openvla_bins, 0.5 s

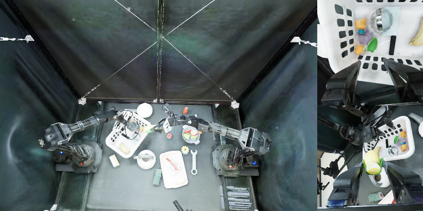R -27 124 1018, -86 20 47, 40 -30 86, 43. L -215 127 1212, 21 37 91, -49 84 -23, 47. Camera 1248, 1 -45 -89

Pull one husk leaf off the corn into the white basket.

128 128 127 84 138 152 0 132 133 142 136 122 148 201
